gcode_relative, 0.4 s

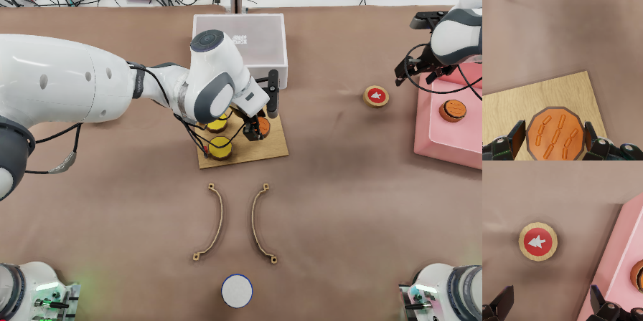R 552 -500 140, 1 3 -100, 10 -99 -3, 84. L 442 -65 81, -2 -37 -93, -100 8 -1, 66. Camera 19 -15 867, 37 1 -93, 0 -100 0

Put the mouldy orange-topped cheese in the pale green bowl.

T1 G91 G1 X6.4 Y23.7 Z-57.0 A0.2 B-0.1 C4.1 S66.1
T2 G91 G1 X25.7 Y108.0 Z9.8 A0.2 B-0.2 C-0.8 S66.0
